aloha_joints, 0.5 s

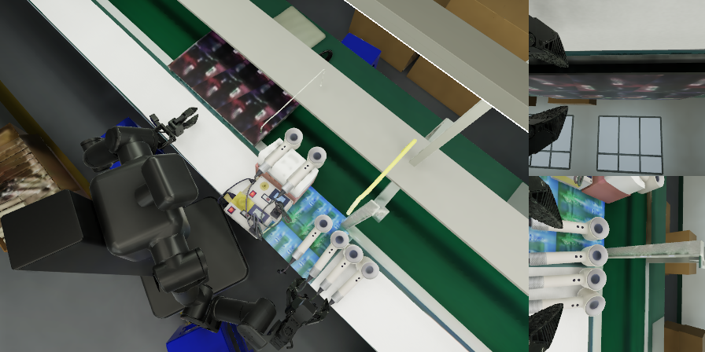R joints 7 -10 -46 -131 26 50 87, 377 -449 295, 76 29 -57, 37 -93 1, 95. L joints 43 20 18 -86 123 4 -33, 249 536 81, 93 34 -17, 16 6 99, 54. Camera 212 -354 1559, 13 28 -95, 90 -43 -1
[0.754, 0.341, 0.323, -1.499, 2.155, 0.065, -0.579, 0.57, 0.121, -0.180, -0.807, -2.279, 0.450, 0.877, 1.518, 1.00]

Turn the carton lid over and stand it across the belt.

done
